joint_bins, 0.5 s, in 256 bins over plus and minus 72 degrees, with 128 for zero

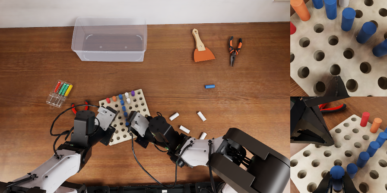R joints 50 103 27 45 -10 -7, 240 76 60, 42 75 -51, 87 -49 0, 12. L joints -12 76 14 12 13 17, 261 153 29, 54 -36 -76, -54 -84 1, 0. Camera 68 29 794, 37 -2 -93, -3 -100 1

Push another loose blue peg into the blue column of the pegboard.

128 132 128 129 128 128 0 128 128 128 128 128 128 0
